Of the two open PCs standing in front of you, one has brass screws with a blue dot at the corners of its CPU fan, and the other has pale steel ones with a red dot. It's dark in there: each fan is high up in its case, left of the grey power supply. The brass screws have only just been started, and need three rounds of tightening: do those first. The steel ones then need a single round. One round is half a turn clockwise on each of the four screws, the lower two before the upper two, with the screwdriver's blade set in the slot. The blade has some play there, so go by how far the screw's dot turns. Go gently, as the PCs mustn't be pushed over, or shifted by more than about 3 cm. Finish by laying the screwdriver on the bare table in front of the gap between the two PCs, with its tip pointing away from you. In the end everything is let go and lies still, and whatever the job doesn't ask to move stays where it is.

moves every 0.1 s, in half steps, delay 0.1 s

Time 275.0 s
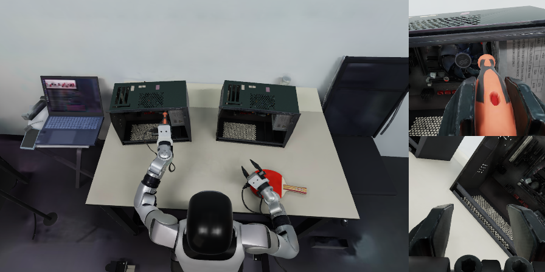C556 R549733372455502589573443538043e577725287 L463703407495500600597523505022e446716325

L496506498494498579490
L494506498494498579490
L494506498496498579490
L492506501496498579490
L492504501496498579490
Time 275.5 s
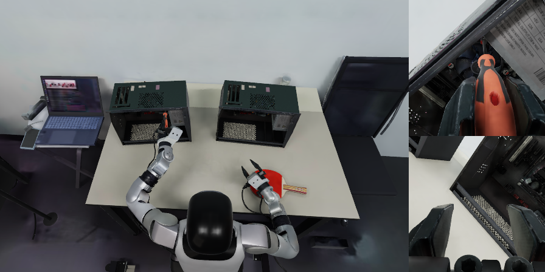C556 R549733372455502589573443538043e577725287 L463704406496501600565576502022e442708325

L492502501496498579490
L490502501498498578490
L490502501498498576490
L492502501496498579490
L492500501496498579490
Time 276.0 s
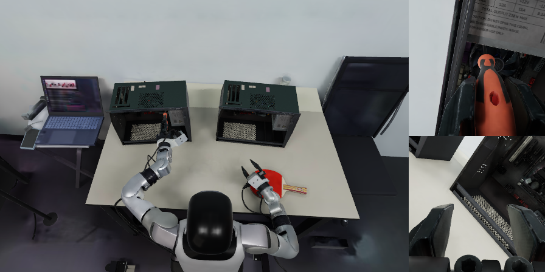C556 R549733372455502589573443538043e577725287 L463705406497503600510599498022e441701326

L492500501497498564490
L492500501500498550490
L494498500502498526490
L496496500501498510490
L496494502
